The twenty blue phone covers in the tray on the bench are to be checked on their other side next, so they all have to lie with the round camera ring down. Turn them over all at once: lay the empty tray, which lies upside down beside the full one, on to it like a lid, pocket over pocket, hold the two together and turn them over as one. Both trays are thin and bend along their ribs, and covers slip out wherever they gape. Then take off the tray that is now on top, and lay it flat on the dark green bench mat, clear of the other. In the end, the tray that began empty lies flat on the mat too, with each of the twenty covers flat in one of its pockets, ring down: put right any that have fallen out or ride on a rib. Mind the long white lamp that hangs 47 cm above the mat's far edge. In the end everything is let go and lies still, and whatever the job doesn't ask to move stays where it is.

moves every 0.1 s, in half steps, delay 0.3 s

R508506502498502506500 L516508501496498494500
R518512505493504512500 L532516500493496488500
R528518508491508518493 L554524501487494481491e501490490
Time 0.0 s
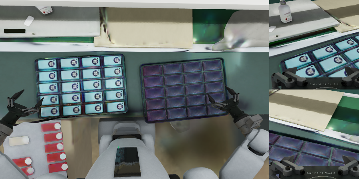C587 R617696259471558576593499537103e591666126 L384695252534558574592497461102e410665122

R534522510489508521493 L566528502485492477491e499488488
R528520508491506518494e535486514 L556524499487496483493
R530518510493508516493e536482510 L556522501487496483492
R530524506489510519494 L562524501485494479494
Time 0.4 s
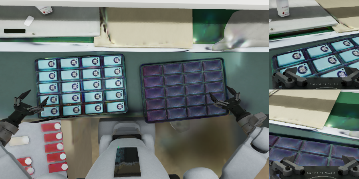C587 R620698260468559575594509533099e595666129 L391698253536559572593485465098e410664121

R528520504489508515500 L556524499487496481500
R526516505493508516494 L557530491485498485493e435422480
R528516508493508520495e533482514 L566526498485496481494e436428494
R526518505491508518500e538474510 L562526493485498483495
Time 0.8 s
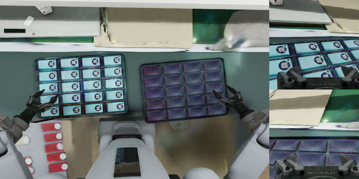C587 R626702262465559573594523526092e601663132 L402703254542560568591469472088e405658118

R528520502489508515494 L562522493485498483492
R526520503491510518495 L568520498485496481493e455462516
R528516506493510518500 L572520496485498483495
R526514505493510518494e538464506 L572518494485498483494
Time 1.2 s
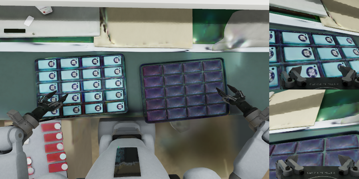C587 R631705263462558572591535520086e607661135 L413708253547561564587456479082e395646117

R526514503491510518495e548446503 L576510498487500483495e467486524
R526522497489508515500 L576510498487500483500e466488528
R526522497489508515494 L576508496489500485494
R528520500491510518495e539454512 L576506496489500485495
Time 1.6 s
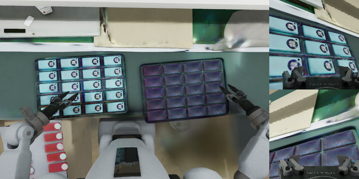C587 R635707265459556572587548512080e612657138 L427712253553561559581443487074e388642120

R528518500491510518500 L578502498489502485500e474502533
R526522495489510515495 L576502498489502487495e466496540
R526518499491512516495e531460516 L576502496489502487495
R526516499491510516500 L578500496489502487500
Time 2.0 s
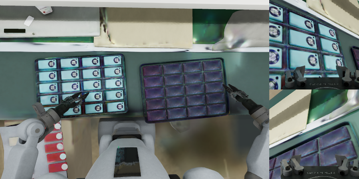C587 R640709265457554572581559504074e620649140 L442714252559560554574433493068e384643125

R524520495489510515494 L576498498491502487495e471504547
R526516499491512518495e529464524 L578498498491502487500e463496554
R524518497491510516500 L574502494491504489500
R526520495491510516495 L576500494491504487495
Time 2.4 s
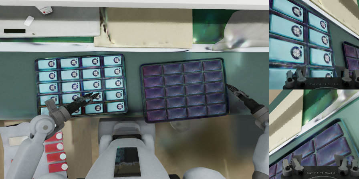C587 R644712266456553572573569494069e626642144 L457714252565559548568427498063e380646133

R524516497493512518495e525466527 L576500498491502487500e485520551
R524514499491512516500e524462529 L574500498491502489500e481516559
R524520493489510513495 L570504496490504491500
R522518495491512516495 L574504496491504489500
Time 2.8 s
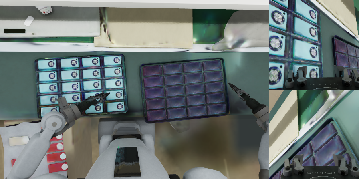C587 R649714266455550574562577486064e630637148 L472715251570556543561421503058e377649142

R524514497493512516500 L574504496491502489500e510538545
R522516495491510516495e522466541 L572506496493502490494e505532550
R524516497491512516500e520466543 L570510496492504492494
R522518495491512514500 L572510498490502491500
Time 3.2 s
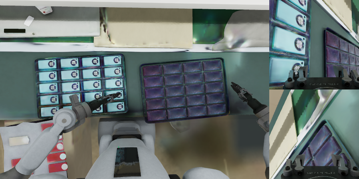C587 R653716266455548575551583477058e634631154 L487715251575554538556417507056e377656151

R520520495493512514495 L572510500490502491500e530544538
R520518495493512516495 L572514498492502492500e526538541
R520518495493510514500e513478555 L564518500494502494500
R514514495494506506500 L542512496494502496500
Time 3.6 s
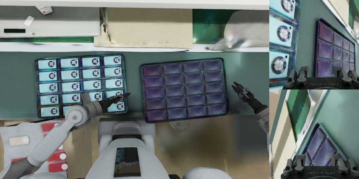C587 R657718266456546577538587469054e637626162 L502716250579551534551414511051e382664158

R512518495494504504500 L530514500
R510516499496504506500 L530516502498500498500e507512524
R510518499498504506500 L532518500e504508528
R508514498498504504500 L522516501
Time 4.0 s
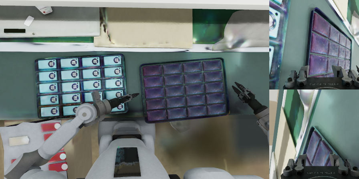C587 R660721266458545578529589464050e639623170 L513719250581549531547413514051e387671164

R506512498498504504500 L518512499498500498500
R504510498 L514508499
R504508500498502502500 L512508501
R504508500 L512506501e499502520
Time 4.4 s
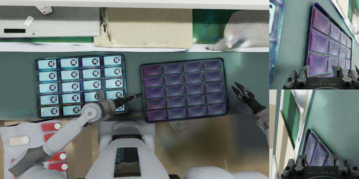C587 R661723266458545579524589462050e639624175 L518721250582548530546413515051e389673167

R502508498498502502500 L510508503e495500522
R504506500 L508508500498502500500
R502506500500502504500 L510508499
Re499500520 L508504500
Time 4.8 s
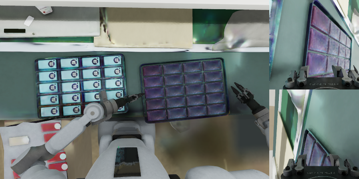C587 R662725266459545579522589461050e639624177 L521723250582548530545412515051e390674169

R500506498 L504504498
hold
hold
hold
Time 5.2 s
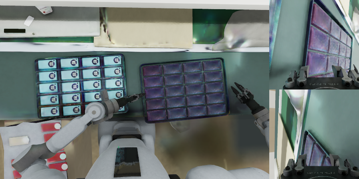C587 R662726265459544580520590460050e639624180 L522723250583548529545412516051e390675170

hold
R494518500 L500524500
R488536499 L500548500
R478530497 L500554498
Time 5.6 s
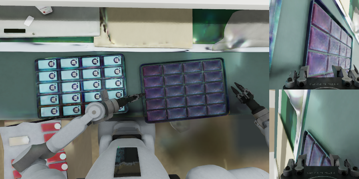C587 R662726265459544580520590460050e639625180 L522724250583548529545412516051e391675170

R476514497 L500542498
R486502497 L516520501
R494500498 L526512501
L530510500
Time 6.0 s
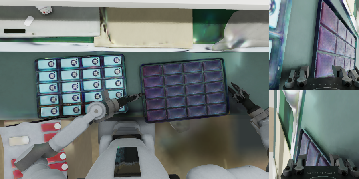C587 R660731266459544580520590461050e639628181 L523731250583548530545412515050e392676170

L528510500
L530508500
L528506500
L518506499
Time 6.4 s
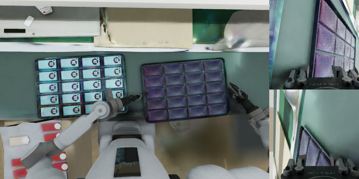C587 R658731266459544580520590461050e639627180 L528731251583547530545412515050e396679172

L512500497500500496494
L510494497502500494494
L512490497502500492500e496498504
L512488499500500492500e498498506
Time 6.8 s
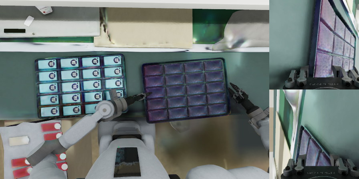C587 R659731265459544580520590461050e639627180 L533731251583547530545412515049e400682173

L508492500500500494500
L506492502
Re501496510 L504490500509500490500
Re501494512 L502488502515502483500
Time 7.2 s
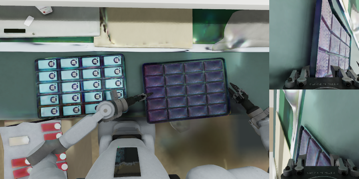C587 R659731265459544580520590461050e639626181 L535730251585543530541410514045e400682173

L494500498515502483500
L492502500515502485500
L494504500507500490460
L496508500500500498460
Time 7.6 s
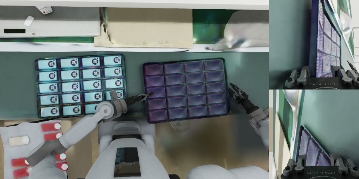C587 R658731265459544580520590460050e639626182 L536727252589532532532406506044e399681172

L500502500500500500467
L500498500500500500486
L500498500500500500491
L500498500500500500490
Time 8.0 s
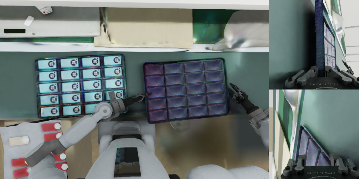C587 R658731265459545580520590460050e639626182 L536728252591526533527404502012e399681172

L500498500500500500490
hold
hold
hold
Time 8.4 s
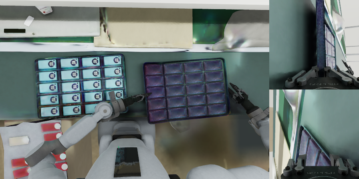C587 R658731265459544580520590460050e639626182 L536728252591526533527404502010e398681172

hold
R494490500500496500500 L484492499
R490480499502492500500 L468484500
R478480501504488500500 L444484501500500498490
R468488502506484500500 L432486502500500496490
R468494502506486500500 L436496502
R468500502506486500500 L438494501500498496490
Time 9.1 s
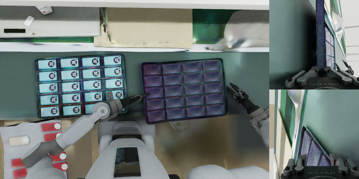C587 R656728265456543579521590462050e639625182 L531726251591526533527404502010e395678171

R462500502506482500500 L432494500
R466502504506486500500 L436500500498500498490
R466502504506486500500 L438496503494500496490
R460504500506484500500 L430496502492498494490
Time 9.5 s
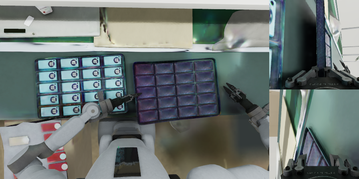C587 R649727265447540575525592469050e639627183 L518724251591523533524403502010e386671170

R464504502506486500500 L434502502494498496490
R458506502506484502500 L450496501486498491490
R450506503508480502500 L458488500477498485490e473470519
R442508505508478500500 L472496502484500491490e477474525
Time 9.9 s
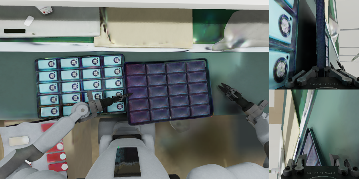C587 R641727266439536570527593476050e638630185 L505723251592521532521402505010e379664169

R444508505508478500500 L488504501
R444504501506488506494
R448506499501498512494
R454504493497500512500 Le491490518
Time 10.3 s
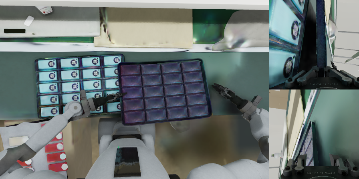C587 R631728266429532562529594485050e636635188 L499721251593518531514402515010e374659171

R474502497498500506500 Le489488521
R478500497500500506500
R480500497500502506500
R476500497500502506500
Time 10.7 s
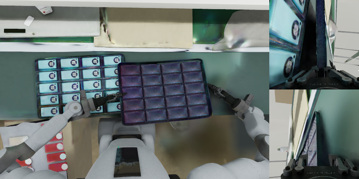C587 R621729266425527560524596487045e635636189 L498721251593518531514402516010e374658173

R480500497500500506500
R488500497e499504490 Le491488522
R488502499e499504490 Le491488522
R488500499500502504500
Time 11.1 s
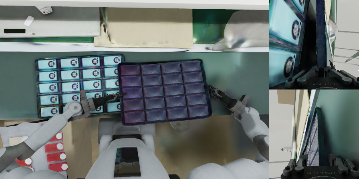C587 R617729265424523561519597487045e636636188 L499721251593518531514402516010e373657174

R488500499
R490500497498500504500
R492500500
R496500500500500500460 Le495492516
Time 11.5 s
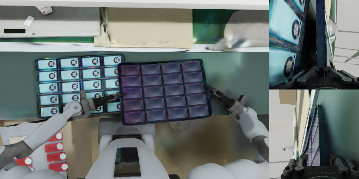C587 R614729265424522561517598487045e635637187 L498721251593518531514402516010e372656176

R496500500500500500460 Le495492514
R500500500500500500467
R502500500500500500486
R504506498498500498489
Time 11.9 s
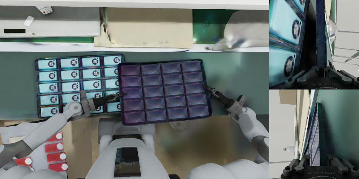C587 R613729265424521561516598486024e635637187 L499721251593518531514402516010e372656177

R504506498498500498488
R504506498498500498488
R504506498
R504506498
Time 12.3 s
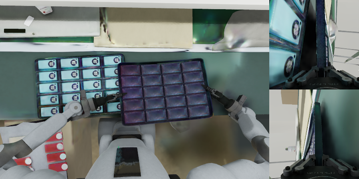C587 R613728265424520561515598487013e635637186 L498721251593518531514402516010e372655178

R502506498
R502506498
R502506498
R502506498
R502506498
R502506498
R502506498
R502506498
R502506498
R502506498
R502506498
R498484500506502500490 L494492502508500496490
R492462500514502503490 L490484501516500495490
R470448500518502505490 L468486502516498497490
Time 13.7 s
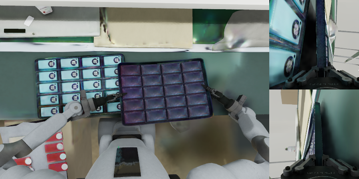C587 R613728265424520561515598487013e636636186 L499721251593518531514402516010e371655178

R454442503518502507490 L448484505516498499490
R442440505518500509490 L438484507518498499490
R464456504512500507490 L462492506510498501490
R458474504504500504490 L456500508504494502490
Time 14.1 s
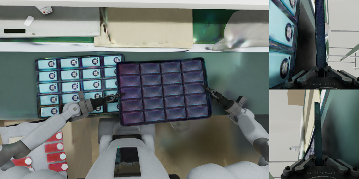C587 R609723265424515563515599495011e637633185 L495717251594512532510401506010e370653177

R440480503 L439494509502492500490
R424476504e505484482 L423496510502492502490
R452478503504500506490e503494484 L449500509502494502490
R452480503504498506490 L449502509502492502490
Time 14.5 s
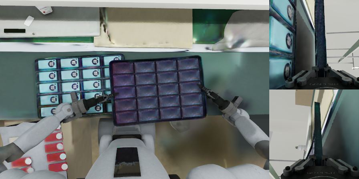C587 R599718266424510564513599500011e638629183 L485715252593509535509400501010e367647176

R440486503 L437498509502488500490
R422482504 L419502512504486502490
R450482501 L447502509502490502490
R450484501 L449502509502490502490e495482486
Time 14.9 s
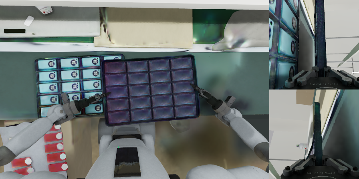C587 R588717266424509564512599500011e639628181 L474714252591509540509400500010e364641175

R440488503 L437496511502488500490e493478486
R424484504 L421502512502486502490
R448484503 L447502509502490502490
R448484503 L448504507502490502490
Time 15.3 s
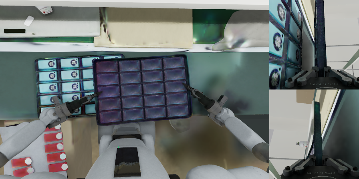C587 R577716267423509564513599500011e639627180 L462713253588508547509400500011e362635173

R438488505 L435498508502488500490
R422484504502498504490e495518490 L419504510502486502490
R448484503e497514488 L447504509502490502490
R450484503 L447504509502490502490
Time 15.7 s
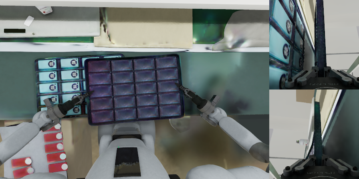C587 R566716267423510564513599500011e639628180 L451713255584508553509400500011e360630172

R436488502 L435498510504488502490
R420486504 L419504510504486504490
R448486501 L448502507502492502490
R448486501 L448502507502492502490
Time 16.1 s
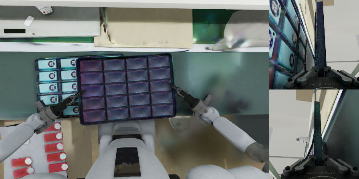C587 R554716268423510563513599500011e638631179 L439713256580507559509400500011e359626172

R436488502 L435500508502488500490e501496488
R420486504502498504490 L417504509502484502490e501494488
R448486501 L448504507502490502490
R448486501e490526493 L448504507502490502490
